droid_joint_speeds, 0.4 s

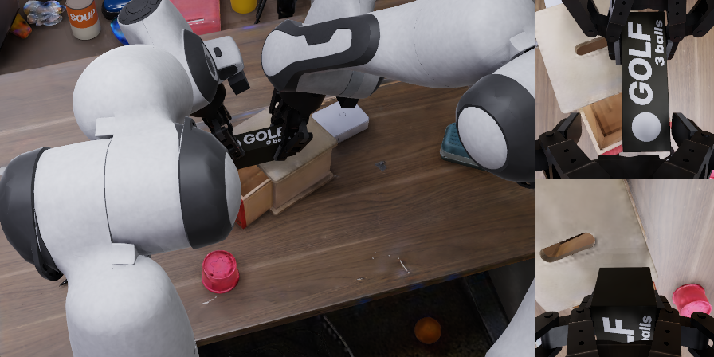R joints 15 14 1 -122 29 137 40, 544 -42 168, -3 35 -94, -100 1 3, 39. L joints 6 15 -22 -119 -22 135 45, 561 38 196, -2 -36 -93, -100 0 2, 78. Camera -278 229 1212, 58 -18 -80, -29 -96 0

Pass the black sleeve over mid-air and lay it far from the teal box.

[-0.01, 0.00, 0.00, 0.00, 0.02, 0.00, -0.03, 1.00, -0.02, 0.05, 0.00, 0.00, 0.01, 0.06, 0.00, 0.09]
